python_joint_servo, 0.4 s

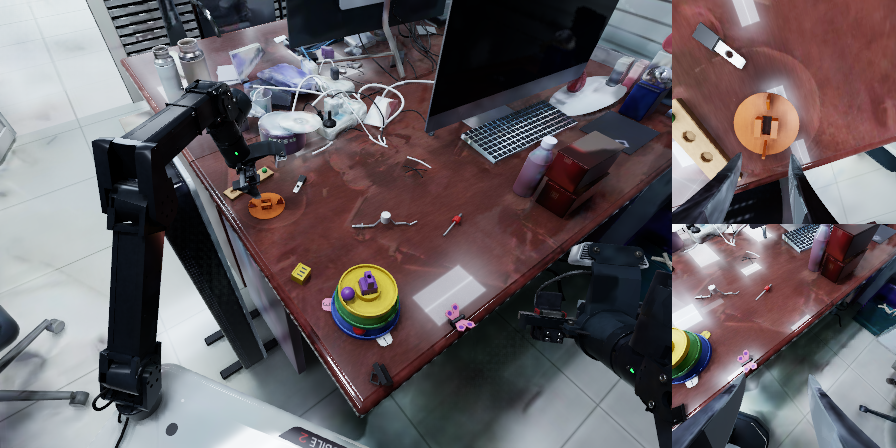R joints 0 55 57 -41 -11 -8, 294 -266 210, 74 19 -65, 25 -97 0, 57. L joints 9 128 122 -75 12 66, 466 339 73, 13 -19 -97, -84 -54 0, 45. Camera -43 -61 654, 61 24 -75, 36 -93 0
right.servo_j([0.002, 0.955, 0.986, -0.722, -0.186, -0.147])
right.gripper.move(0.057)
left.servo_j([0.160, 2.240, 2.130, -1.318, 0.218, 1.153])
left.gripper.move(0.045)

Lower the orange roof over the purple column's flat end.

left.servo_j([0.164, 2.253, 2.115, -1.282, 0.245, 1.182])
left.gripper.move(0.046)
